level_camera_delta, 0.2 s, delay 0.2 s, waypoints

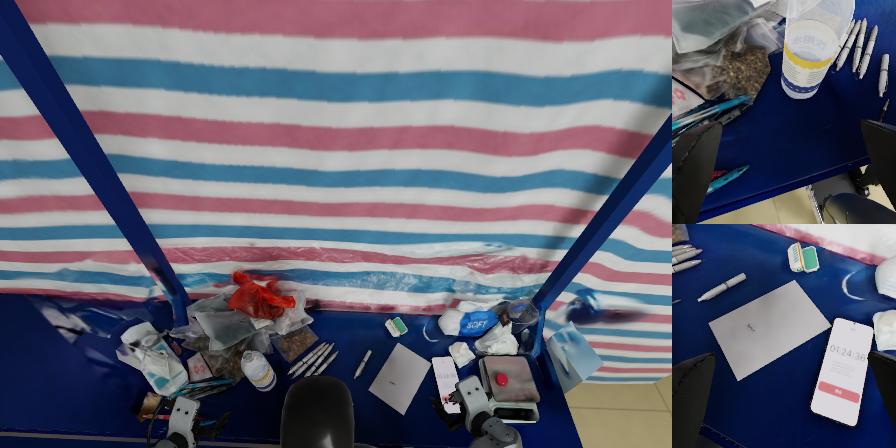R 245 899 269, -35 59 73, 92 6 39, 82. L -314 911 240, 30 58 75, 94 -6 -33, 82. Camera 1095, -2 74 67, 100 2 0

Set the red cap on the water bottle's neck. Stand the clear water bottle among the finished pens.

R528516506504515499500 L510518512510506496500
